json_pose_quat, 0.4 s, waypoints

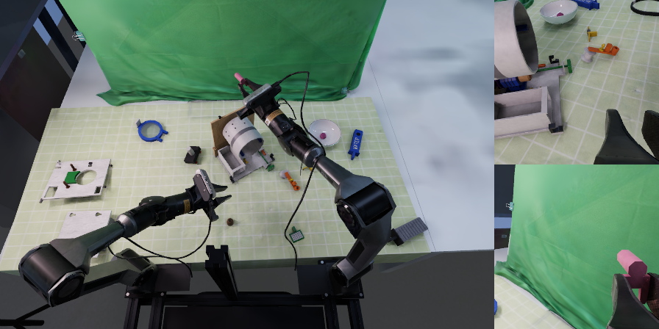R 465 -1 332, 81 58 6, 55 -80 24, 19. L 210 57 142, 43 -76 -49, -90 -42 -13, 23. Camera -136 -10 934, 49 0 -87, 1 -100 0
{"right": {"position": [0.465, -0.001, 0.332], "rotation": [0.136, -0.625, -0.286, -0.714], "gripper": 0.019}, "left": {"position": [0.210, 0.057, 0.142], "rotation": [0.220, 0.712, -0.489, 0.454], "gripper": 0.023}}

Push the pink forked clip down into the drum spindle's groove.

{"right": {"position": [0.458, 0.023, 0.326], "rotation": [0.162, -0.558, -0.310, -0.752], "gripper": 0.005}, "left": {"position": [0.210, 0.057, 0.143], "rotation": [0.220, 0.711, -0.490, 0.454]}}
